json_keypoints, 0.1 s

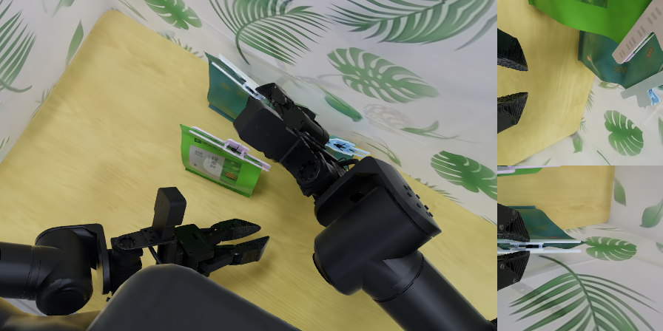R 380 146 243, 39 66 -65, 91 -20 36, 12. L 194 25 114, 62 -61 -50, -25 -76 60, 29. Camera 163 31 987, 15 9 -98, 52 -85 0
{"right": {"points": [332.7, 67.0, 320.5, 365.1, 148.8, 237.3, 394.3, 142.5, 248.7]}, "left": {"points": [120.3, 97.7, 174.2, 188.2, 6.5, 128.9, 200.6, 43.3, 99.6]}}

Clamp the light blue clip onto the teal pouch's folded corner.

{"right": {"points": [332.1, 67.2, 315.7, 369.5, 147.8, 234.4, 387.8, 143.9, 241.4]}, "left": {"points": [120.2, 97.8, 174.3, 188.1, 6.2, 129.3, 200.8, 44.1, 99.1]}}
